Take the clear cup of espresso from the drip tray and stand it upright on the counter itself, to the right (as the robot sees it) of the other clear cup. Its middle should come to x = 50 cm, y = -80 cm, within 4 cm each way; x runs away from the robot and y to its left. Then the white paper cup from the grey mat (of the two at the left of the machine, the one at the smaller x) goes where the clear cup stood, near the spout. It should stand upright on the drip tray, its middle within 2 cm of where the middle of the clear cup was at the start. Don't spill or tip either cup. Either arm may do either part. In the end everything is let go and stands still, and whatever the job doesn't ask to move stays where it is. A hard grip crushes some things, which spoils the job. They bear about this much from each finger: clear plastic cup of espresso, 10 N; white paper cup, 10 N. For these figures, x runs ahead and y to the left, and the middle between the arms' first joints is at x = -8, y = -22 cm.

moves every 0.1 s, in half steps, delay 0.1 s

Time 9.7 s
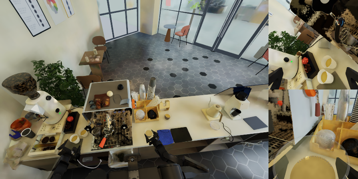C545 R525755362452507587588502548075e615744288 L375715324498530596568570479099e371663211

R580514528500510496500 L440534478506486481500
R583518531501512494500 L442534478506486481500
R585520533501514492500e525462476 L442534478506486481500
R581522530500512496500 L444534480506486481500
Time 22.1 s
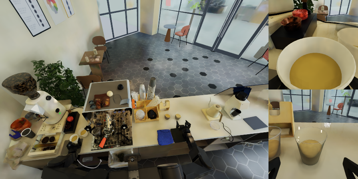C545 R623784404498508600600497502098e619735293 L332793360470516594595500530076e358712289

R494492497 L499482508
R498494498 L499478506
R498494498 L500480502
R498494500 L498478496
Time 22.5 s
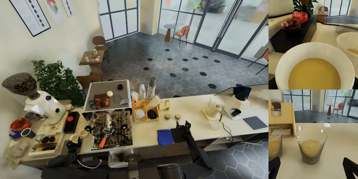C545 R622783403498508600600498502098e620734292 L332791362470515594595500530076e358711289

R498494502 L494476495
R498494502 L494482495
L496488498
L496492498
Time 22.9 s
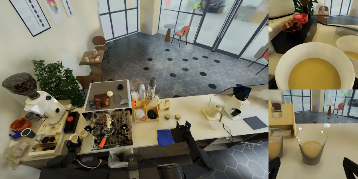C545 R622782403498507600600500502098e620734292 L332789362470515594595500531076e357710288

L498492498
L496490498e495498485
L498490498e495498485
L495496491
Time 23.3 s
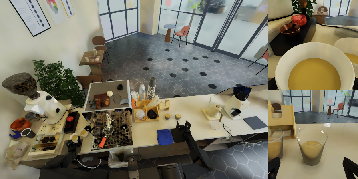C545 R622782403498507600600500502098e620734292 L332788363471514595595500530076e357709287

L497508488
L501508492
L500504496
L500502496
